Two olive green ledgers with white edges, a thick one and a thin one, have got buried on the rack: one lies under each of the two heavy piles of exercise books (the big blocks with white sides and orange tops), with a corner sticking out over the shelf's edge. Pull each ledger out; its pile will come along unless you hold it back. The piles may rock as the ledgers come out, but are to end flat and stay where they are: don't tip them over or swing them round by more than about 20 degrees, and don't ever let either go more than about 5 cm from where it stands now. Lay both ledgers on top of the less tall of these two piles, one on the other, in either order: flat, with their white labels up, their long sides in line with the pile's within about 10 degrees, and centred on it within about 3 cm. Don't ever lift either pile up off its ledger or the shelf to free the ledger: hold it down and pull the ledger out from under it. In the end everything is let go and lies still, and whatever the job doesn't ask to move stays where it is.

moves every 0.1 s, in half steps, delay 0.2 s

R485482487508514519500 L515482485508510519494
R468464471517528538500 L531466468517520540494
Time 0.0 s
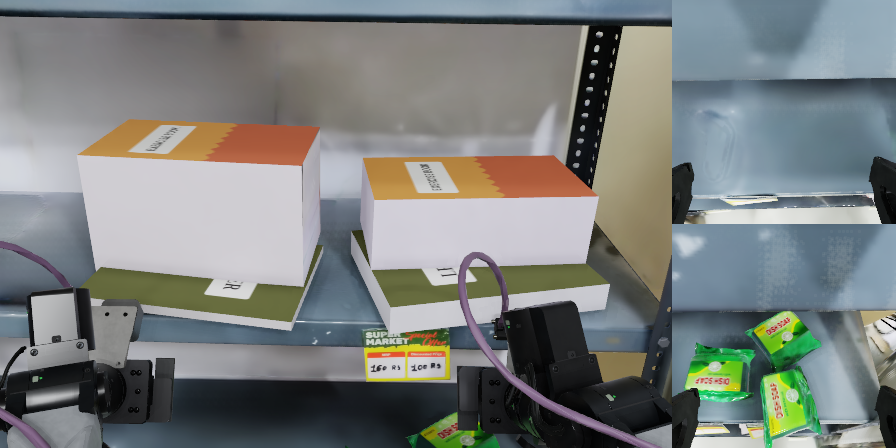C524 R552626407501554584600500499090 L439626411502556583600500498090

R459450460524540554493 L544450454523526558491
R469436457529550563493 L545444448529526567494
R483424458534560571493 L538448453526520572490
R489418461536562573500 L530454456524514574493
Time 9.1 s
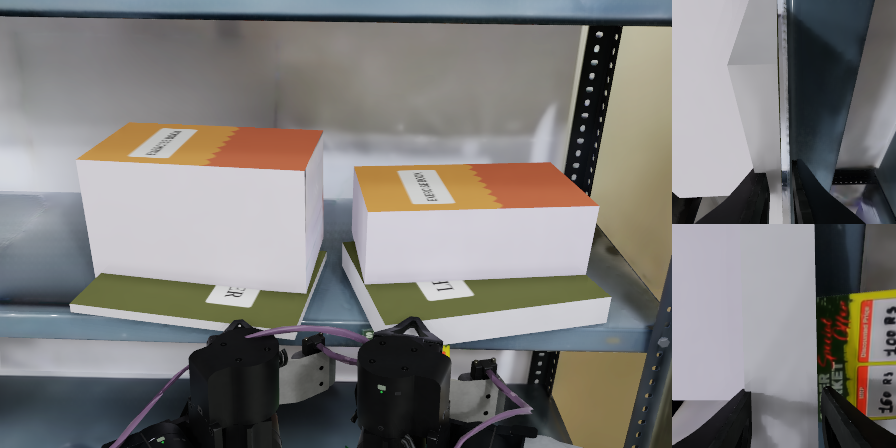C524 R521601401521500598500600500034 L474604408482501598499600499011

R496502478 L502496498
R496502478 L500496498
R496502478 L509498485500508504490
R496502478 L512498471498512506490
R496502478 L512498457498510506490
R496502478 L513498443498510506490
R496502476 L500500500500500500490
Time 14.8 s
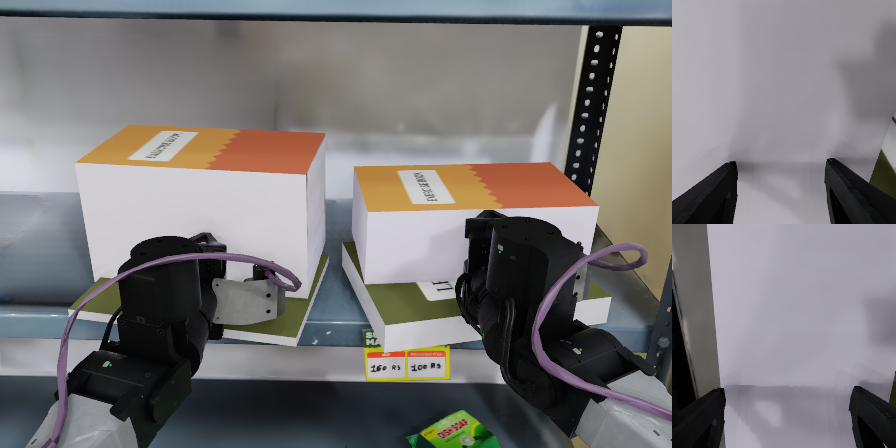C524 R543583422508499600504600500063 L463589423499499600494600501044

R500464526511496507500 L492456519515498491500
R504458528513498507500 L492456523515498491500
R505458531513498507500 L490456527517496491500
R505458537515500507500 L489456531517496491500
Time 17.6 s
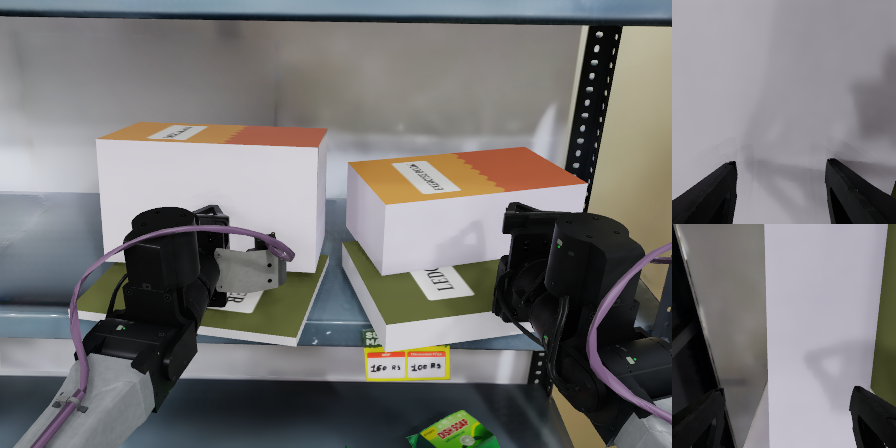C524 R549577411491495599500600505063 L464584434506496600497600505044

R487560441488476497500 L472492544506486497500
R483572466490480497500 L474492546506488497500
R483572493494486498500 L475492540506488497500
R488558501498490500500 L477492536508488497500
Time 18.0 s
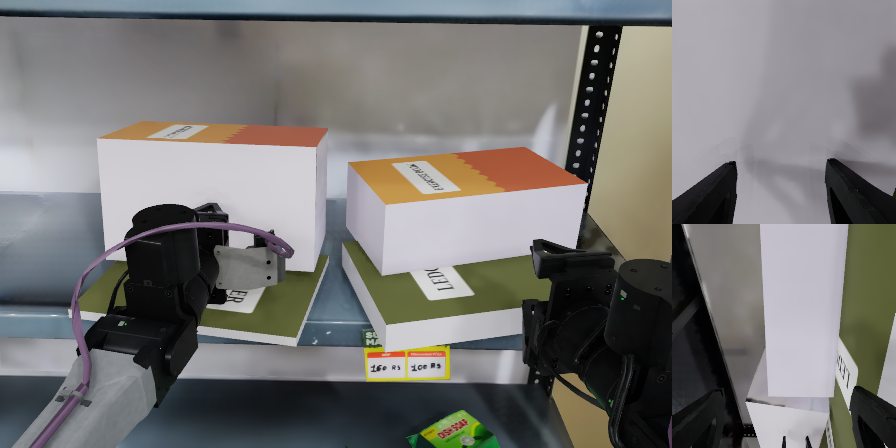C524 R550583398482499598500600501063 L463584435505496600497600504044

R492540501506494501500 L479492532508490497500
R494526501512496503500 L479492532508490497500
R496518502516496503500 L479492532508490497500
R496514504516496503500 L479492532508490497500
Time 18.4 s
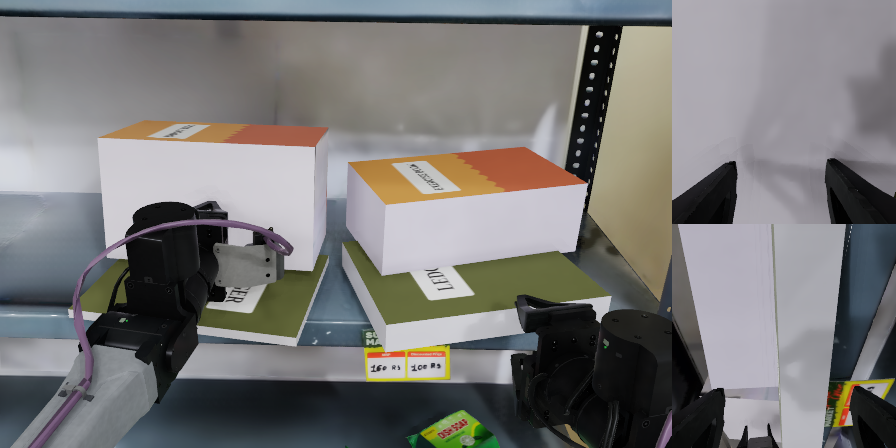C524 R549600398479508597502600492063 L463584436504496600497600504044

R496494502516496503500 L490482499508490497500
R498476502518496504500 L501470468508490497500
R498462500518498504500 L511460439506488497500
R498462500518498504500 L517458417504490496500
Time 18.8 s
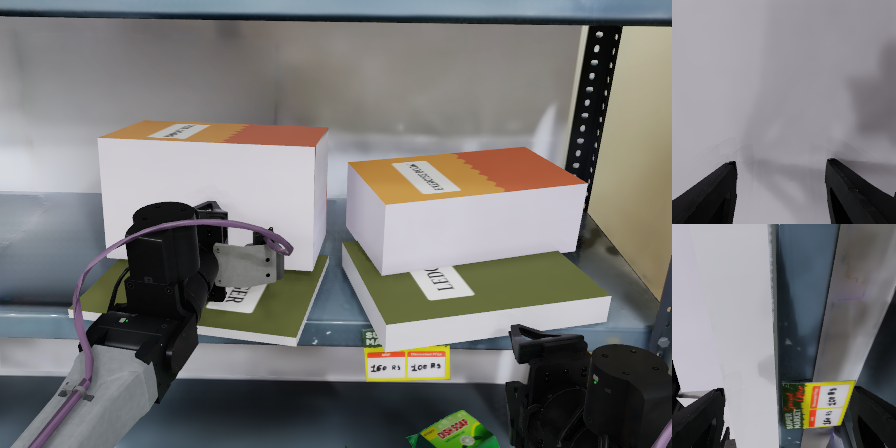C524 R549606398478509597502600492063 L463584436504496600497600504044

R496466500516498503500 L538452407506494499500
R498468500514498503500 L551450414506492499500
R498474500512498503500 L583468447502494498507
R498480500508498503500 L596488478498492500507
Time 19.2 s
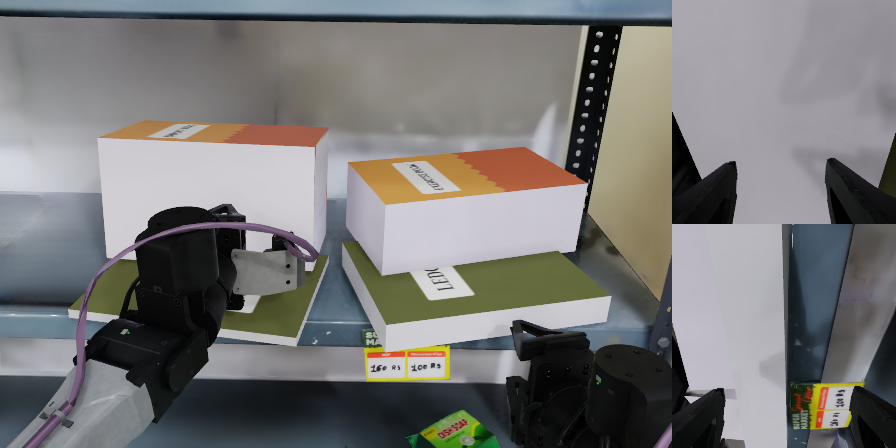C524 R549604399478504597501600496063 L473578423506493600498600507044

R498488500 L603498497498488502508
R500494500 L606492501500488498505
L610484499502490494507
L603466493507492489505
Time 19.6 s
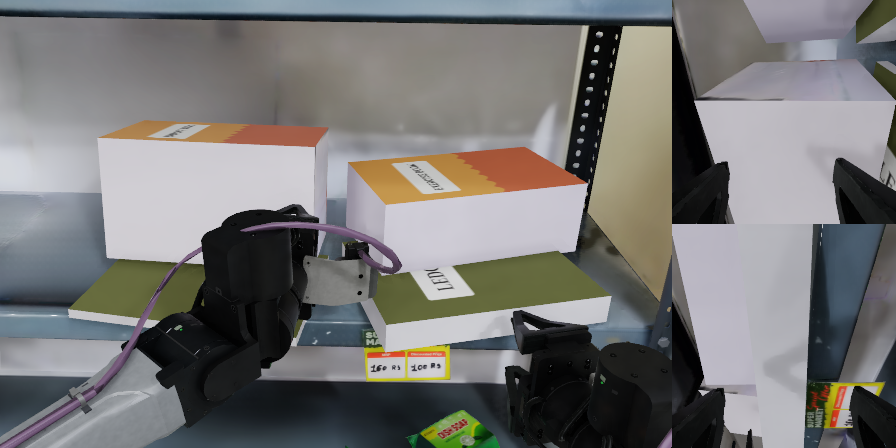C524 R548601398477500597500600500063 L496581420511499599493600502055

L601458492509494487507
L605464495509494487505
L593470498507494489500
L581476497505494488500
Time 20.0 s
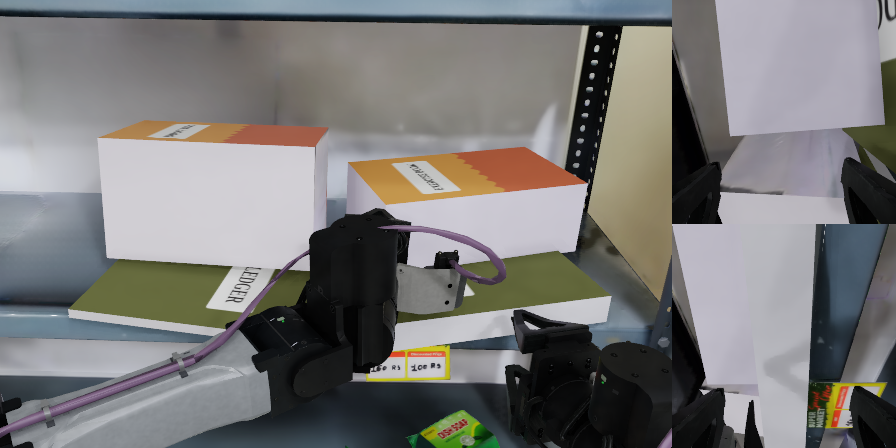C524 R548601398477500597500600500063 L515580420512498599492600503062

L538476497505492488500
L508472497505492488500
L490474497505494490500
L490474497505496490500
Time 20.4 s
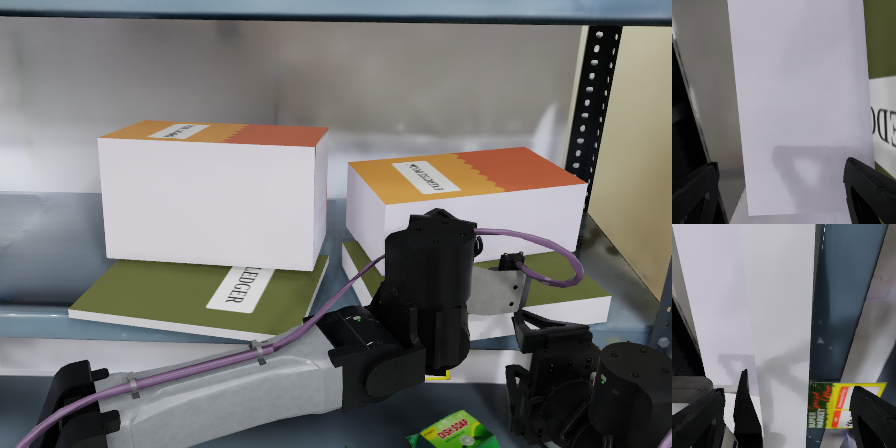C524 R548601398477500597500600500063 L529580419511497599493600504063

L494478498505496490500
L494478498505498490500
L496480498505498492500
L498488498
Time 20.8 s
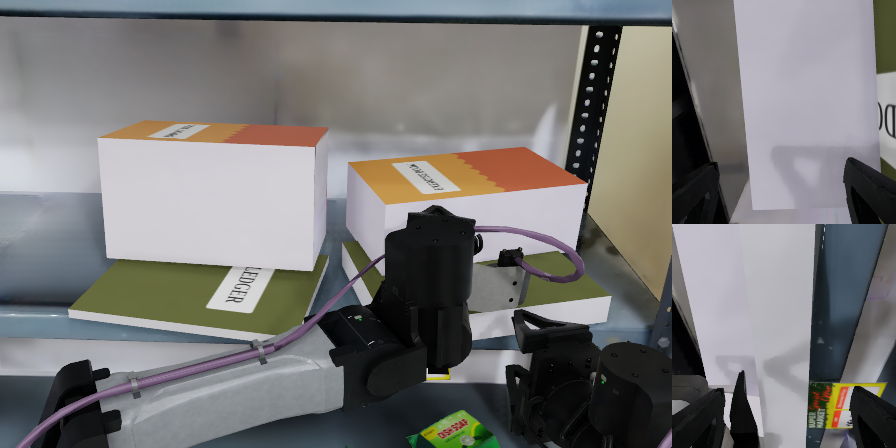C524 R548601398477500597500600500063 L528579419510496599494600504063

L500496498
hold
hold
hold
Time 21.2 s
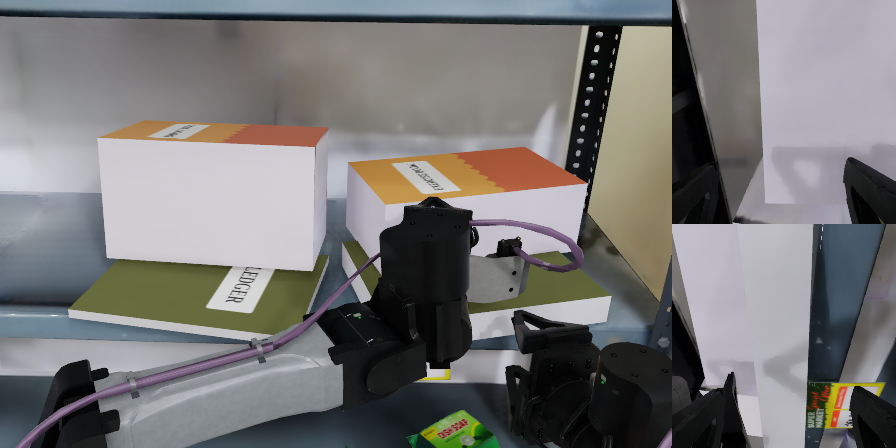C524 R548601398477501597500600499063 L528577419509494599497600506063

L502504500
L502504500
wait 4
R497500516 L508504505
R494500530 L513504509498502502500
R491498541 L519504514
R490490545 L521502516498504502500
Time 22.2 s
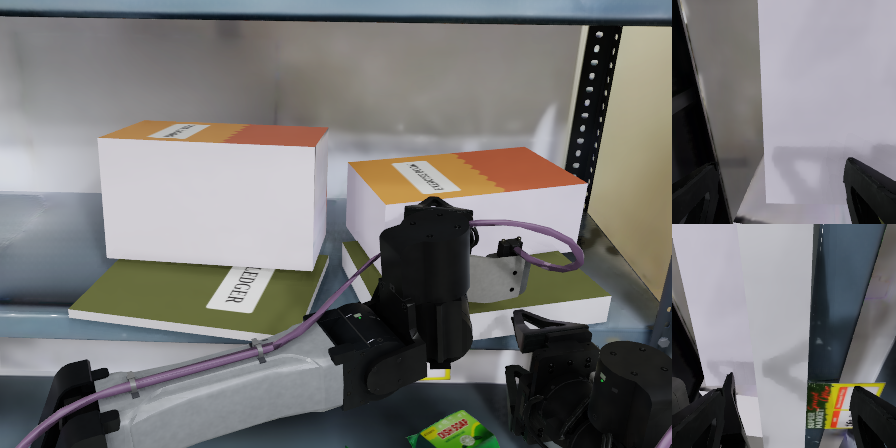C524 R548602400477503597501600497063 L528577419509494599497600506063

R490482543510502503500 L519502516
R492474542512502503500 L521502516498506502500
R494472526514500503460 L517502511
R497474512512500503460 L511502509
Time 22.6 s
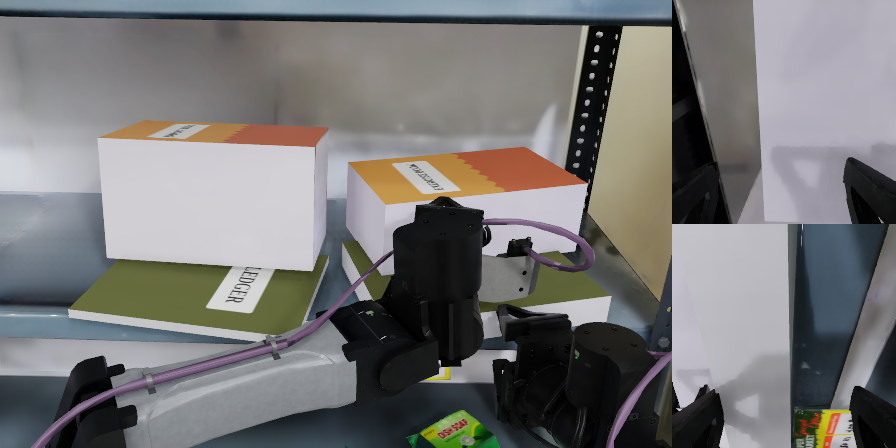C524 R547605407477506597501600494063 L531577420510494599496600506063

R500484500508500501460 L503504508
R500496500504500500467 L501502508
R500496500504500500466 L501502508
R500498500504500500466 L499502506
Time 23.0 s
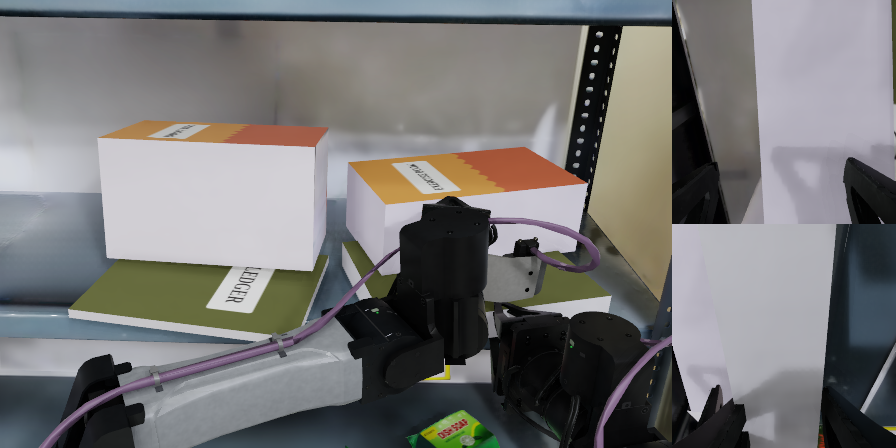C524 R546602409477502597500600498034 L533577421512495599496600506063

R501496494 L507502511
R503498488 L515502515
R504496482 L520500520
R504498478 L520502520
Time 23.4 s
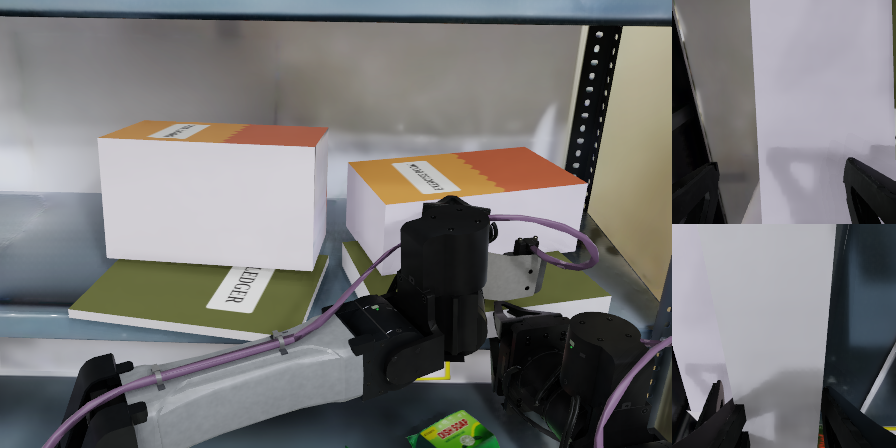C524 R546602409477502597500600498034 L534577422512495599496600505063

R506502476 L520502520
R506502470 L520500520
R507502464 L510498519
R509502459 L503500516
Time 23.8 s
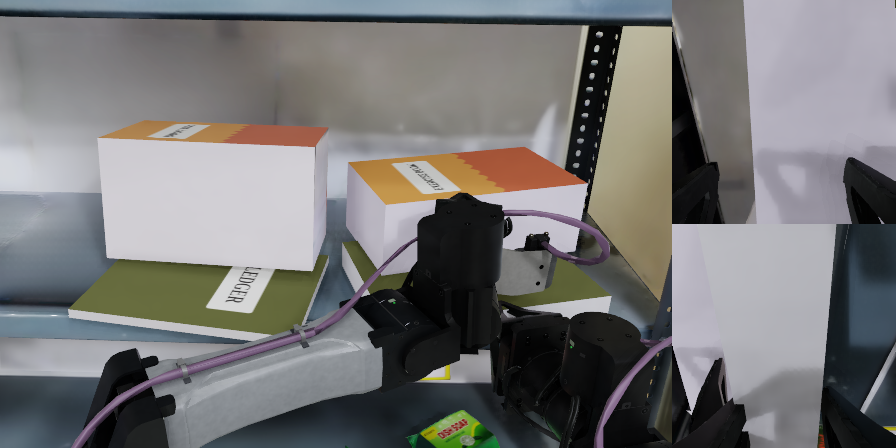C524 R546602409477502597500600498034 L537578426512496599496600505063

R510502457 L495500516
R510502457 L493496515
R507502462 L495496516
R507502466 L494498520
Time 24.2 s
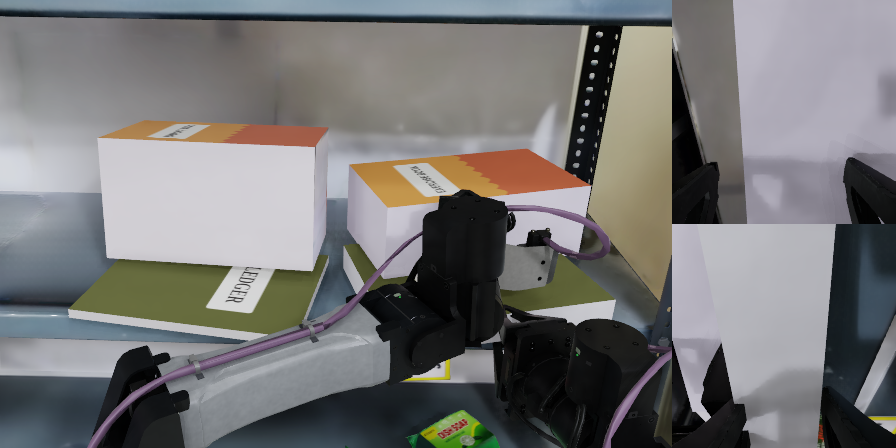C524 R547602407477501597500600499034 L538578428512496599496600505063

R507502468 L492498525
R507502468 L487500531
R507502468 L485502535
R507502468 L483504539500494498500
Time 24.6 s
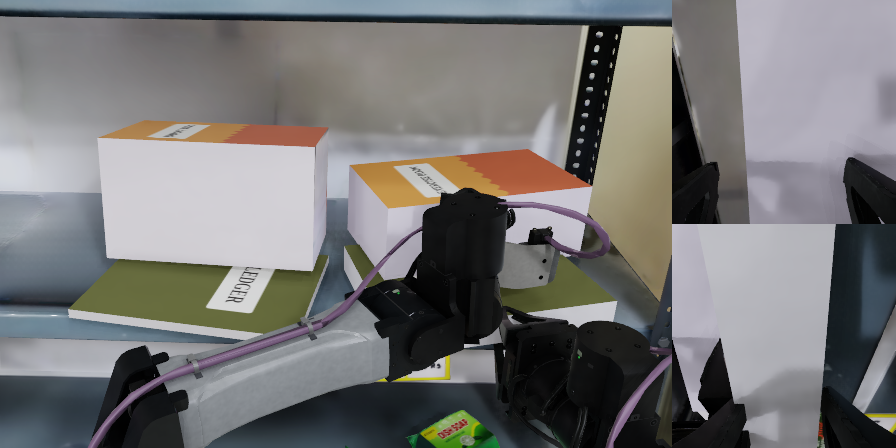C524 R547602407477501597500600499034 L539577428515496599496600505063

R507502468 L480506543500492500500
R507502468 L480512546500492500500
R507502468 L480518546498490504500
R507502468 L482526549498490504500
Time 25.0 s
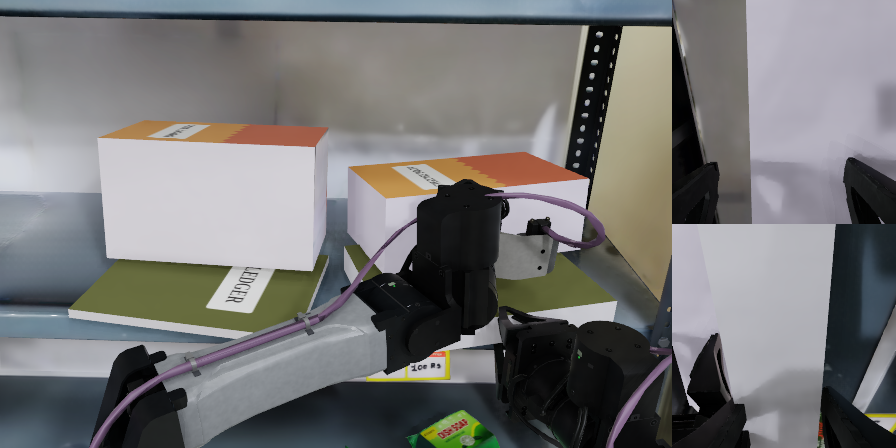C524 R547602407477501597500600499034 L538574430517494598499600506063

R507502468 L484532543496490506500
R507502468 L489538537495490510500
R507502468 L492542529493490511500
R506502470 L496542522493490511500
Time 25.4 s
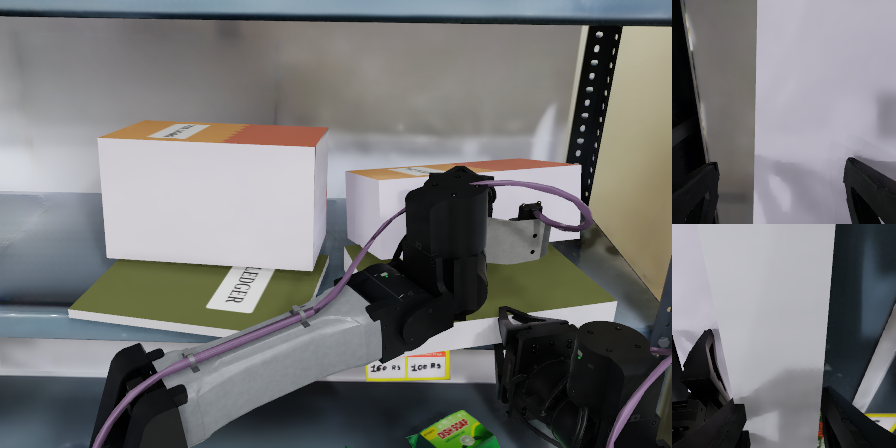C524 R547602406477501597500600499034 L537572433516492598502600508063

R504502474 L499534514493492509500
R503502486 L495528512495492508500
R503500488 L495524510495494508500
R503502488 L495522510498494506500
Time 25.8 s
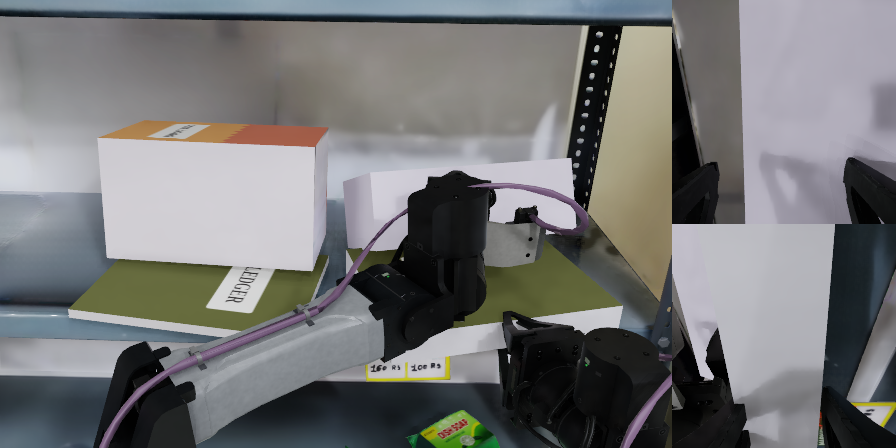C524 R547601404477501597500600499034 L537575435515494599500600506063

R501502490 L495522510498496506500
R501502492 L497520508498496506500
R501502492 L497516508498496506500
R502502494 L498512506498498506500
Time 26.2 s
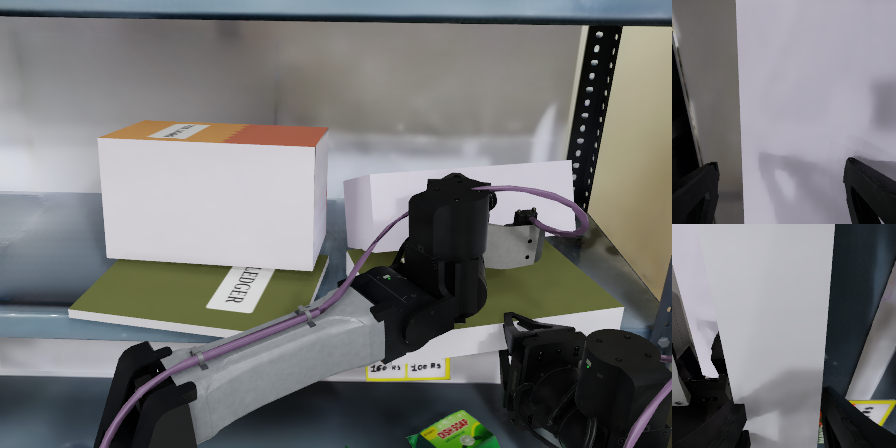C524 R547601403477501597500600499034 L536576435514494599499600506063

R502502494 L498512506498498506500
L498510506
L500508504
L500508504
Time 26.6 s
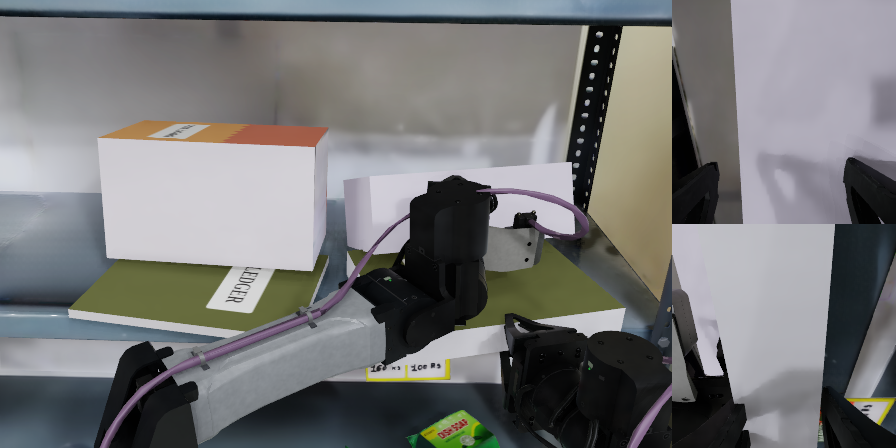C524 R548602403477501597500600499034 L536576435513494599498600506063

L500508504
L500508504
L500508504
L500508504
L500508504
L500508504
L500508504
R501502492 L491510507
R503502486 L485512511
R504502480 L485510511
R506502476 L486502505
R506502474 L488492501
R504502474 L488488499
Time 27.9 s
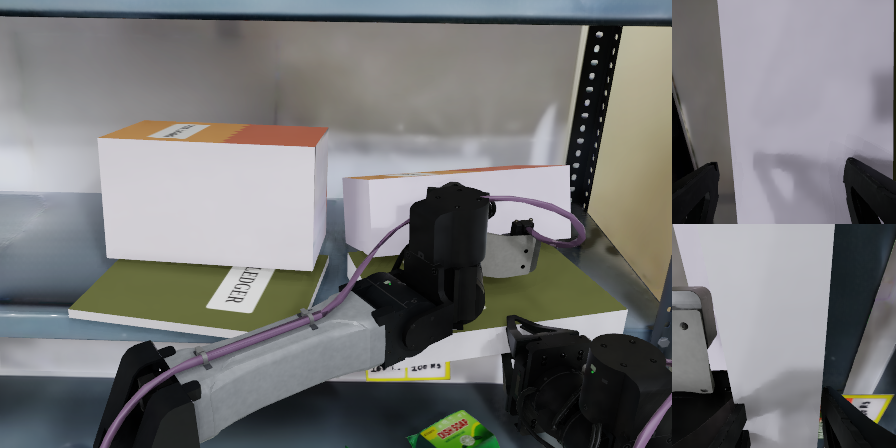C524 R548601401477501597500600499034 L536580437513496599495600504063

R504500474 L488482497502498494500
R504500474 L488480497503498492500
R506500474 L488478497503498492500
R506500474 L490476495505500490500
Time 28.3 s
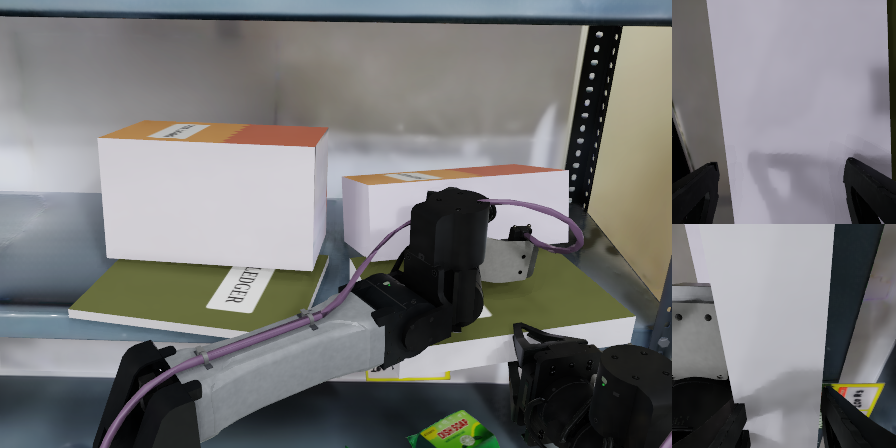C524 R549602398477500597500600500034 L536581437513498599493600503063

R506500472 L490474495505500490500
R504500472 L490474495505500490500
R504500472 L492472495505500490500
R504500472 L492474495505500490500
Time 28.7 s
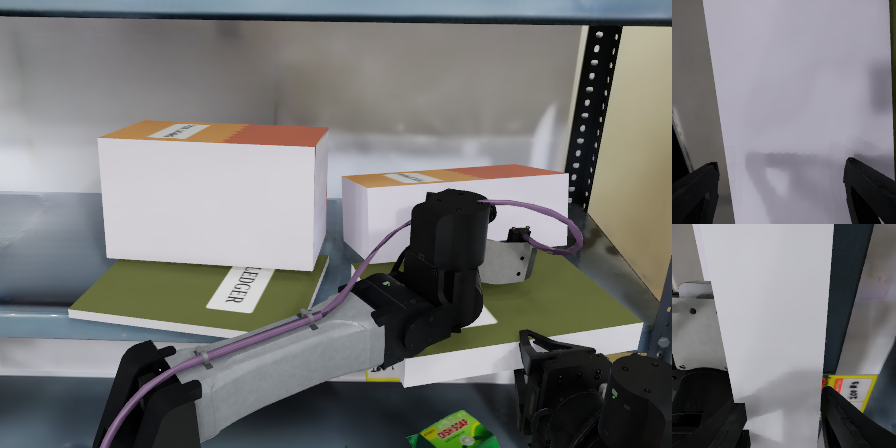C524 R550602395477500597500600500034 L535582437512498599492600503063

R506500470 L495472494505502490500
R507500468 L495472494505502488500
R507500468 L497472494505502488500
R507500468 L497472494505502488500
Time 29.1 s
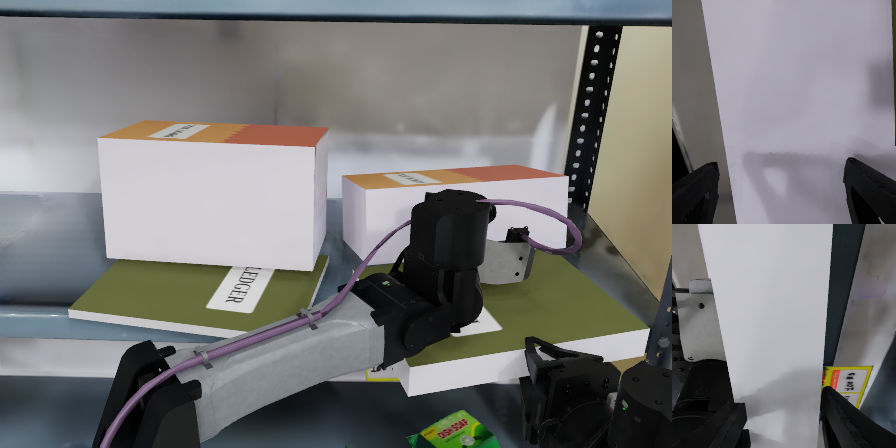C524 R550602391477500597499600500034 L535582438511499599491600502063

R507498468 L499470494507504489500
R507496468 L499472494507504491500
R506496474 L503470490507504491500
R506496478 L503470490507504491500
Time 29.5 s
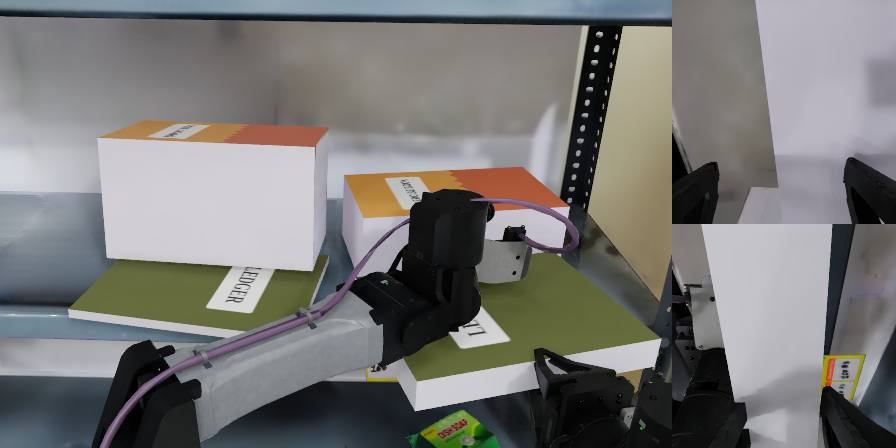C524 R551602386477499597499600501034 L534582438510499599492600502063

R505496486 L503472490507504491500
R503494492 L503472490507504491500
R500494498 L500470476507504491500
R500494500 L497470462507504491500
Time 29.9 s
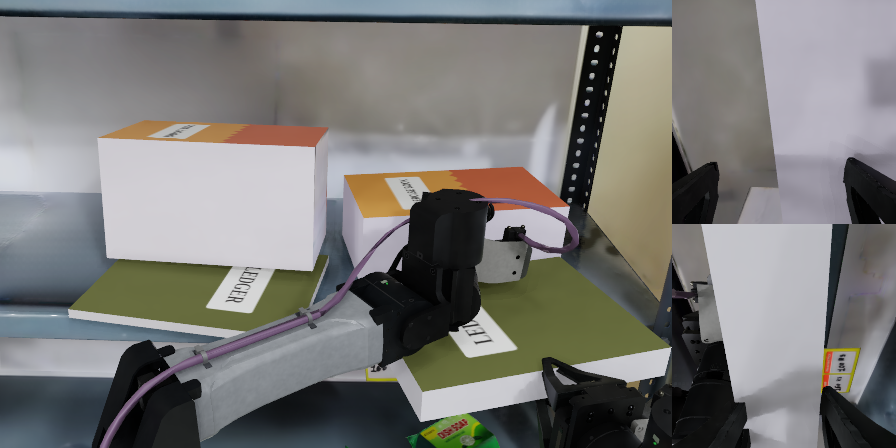C524 R552602383477499597499600501034 L534582438510499599492600502063

R500494500 L496472453505502492500
R500494500 L496480455
R500496500 L498486456
R500496502 L500494456
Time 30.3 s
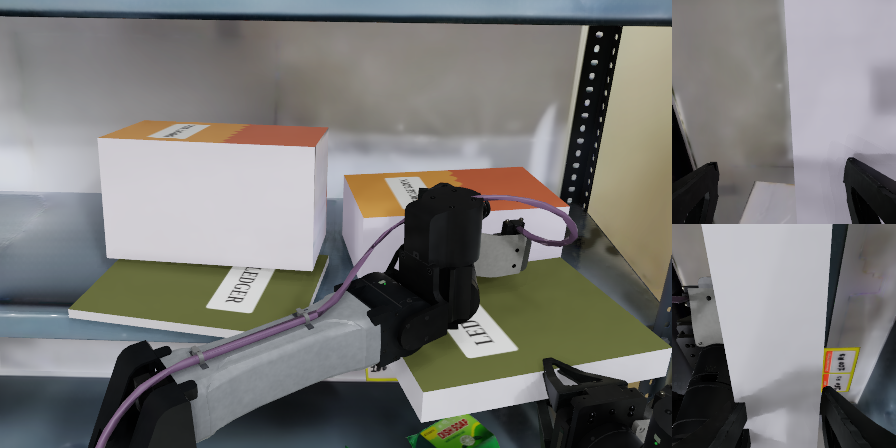C524 R552601383477500597499600500034 L533578436509496599497600505063

R502496504 L502500458
R502496504 L502500458498504504500
R500498504 L502498458498504504500
R498498504 L500496458498504504500
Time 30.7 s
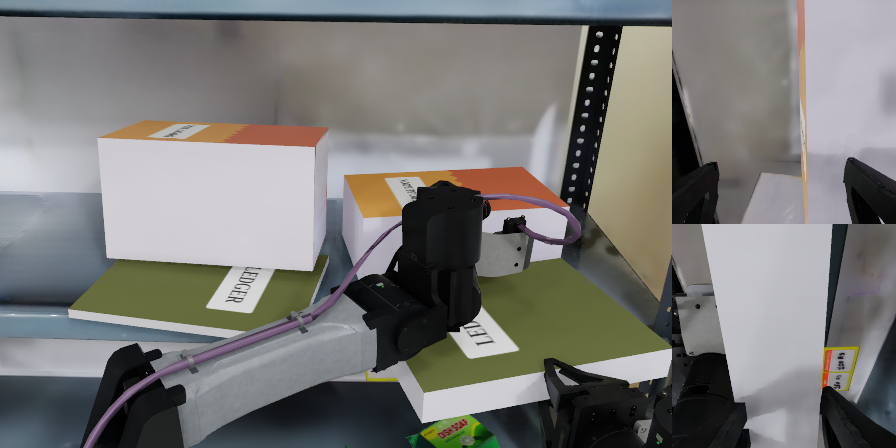C524 R552601382477500597500600500034 L533578434509495599497600505063

R500498504 L501498462498504504500
R502498504 L501502468498504506500
R500498504 L502506472498504506500
R498498504 L504508476498504506500
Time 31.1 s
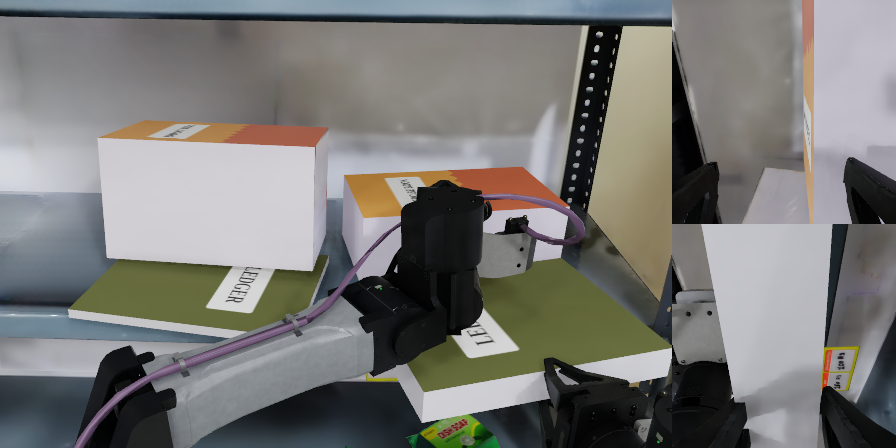C524 R552601382477500597500600500034 L532576431509495599499600506063

L504504476498504506500
R502498504 L504502476498504506500
R502498504 L504502476498504506500
L504502478498504506500
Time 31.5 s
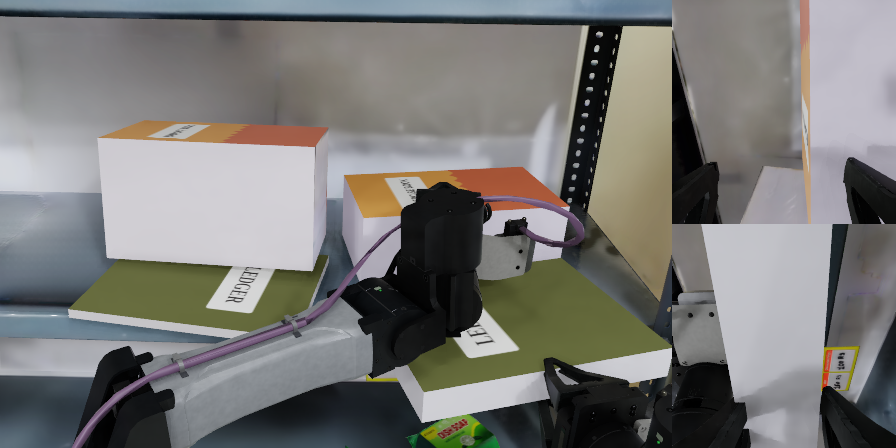C524 R552601382477500597500600500034 L532577430509495599498600505063

L501504488498502506500
L500508496
L502510502
L504510502
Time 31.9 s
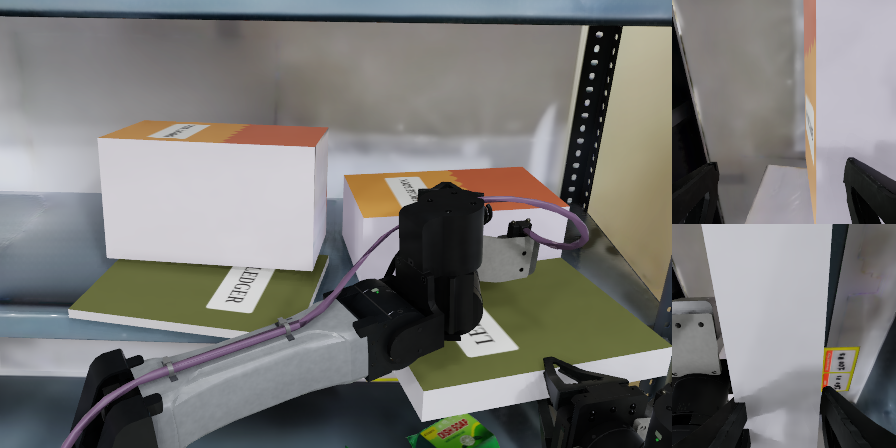C524 R552601383477500597500600500034 L532576428511495599498600505063

L502504500
hold
hold
hold
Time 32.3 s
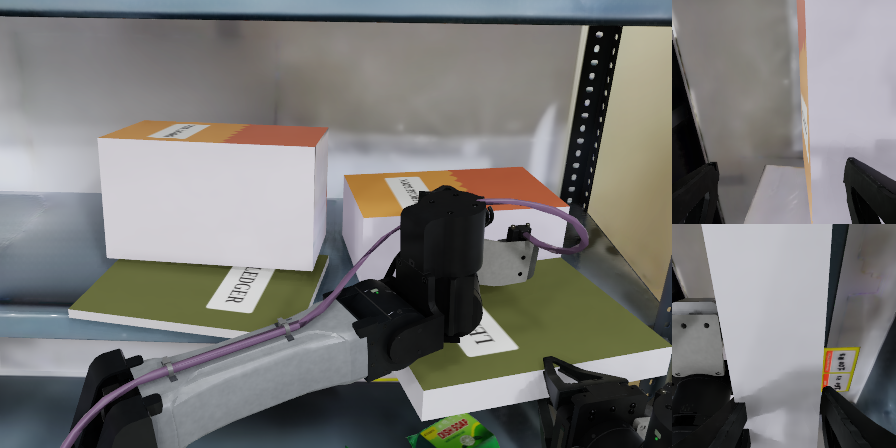C524 R552601383477500597500600499034 L532577428511496599496600504063

L465490487496500500500
L428478474490500499500
L389480461490498497500
L367482453493496493500
L361506456495494494495
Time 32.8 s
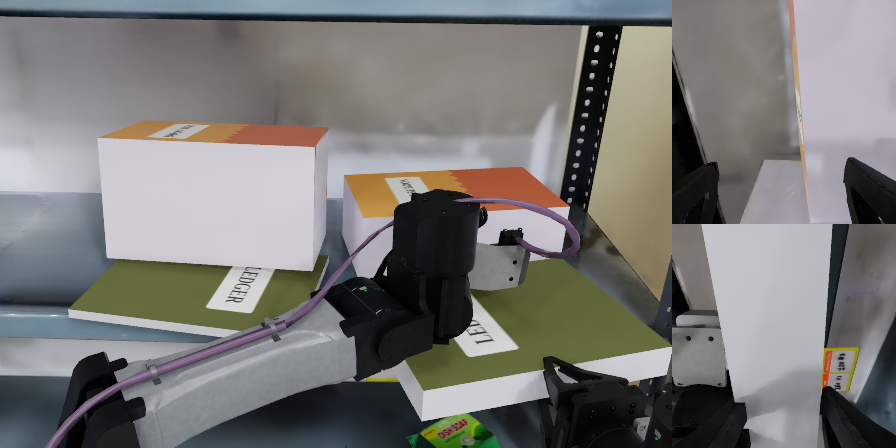C524 R552601383477500597500600499034 L528576425511499599493600501063

L370522465496494498495
R500458496512500503490 L380534470496494500493
R501416494522500506490 L384532468
R501346492535500509490 L384526466498496498495
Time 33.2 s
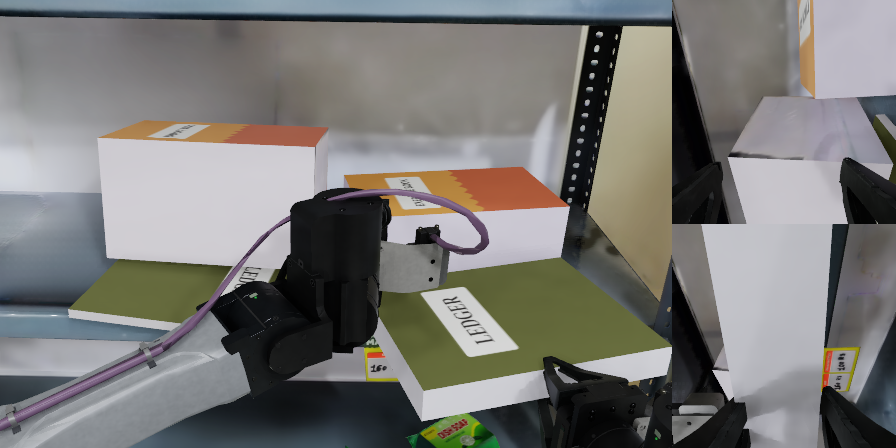C524 R552601383477500597500600499034 L504575416507500600496600500058

R503282486549500512490 L383522464498496498500
R506252478553502512490 L385522464498496498495
R509230467561502515490 L387526464498498500500
R512222447571502518490 L394532467496500500495
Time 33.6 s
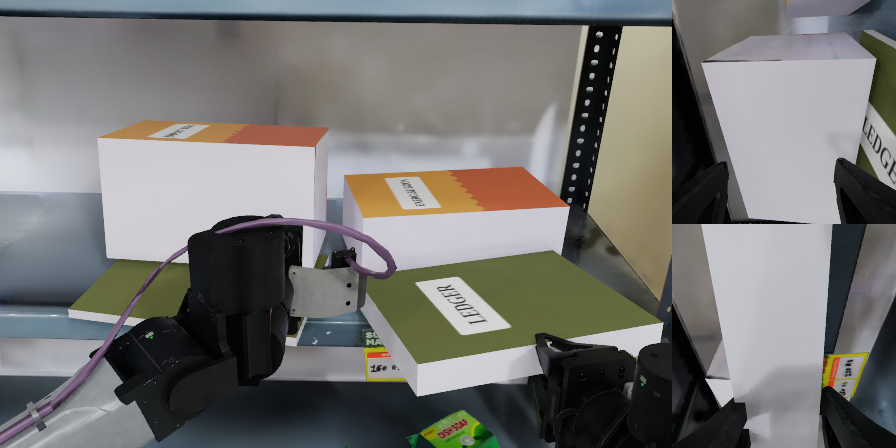C524 R551596390477512597503599488034 L479578409501500600497600500052

R513212443579500521490 L402532468496502502500
R515208445588500523490 L426536476494506501500
R513200445594500526490 L447538482494510501500
R506210480602502527490 L478558498492516501500
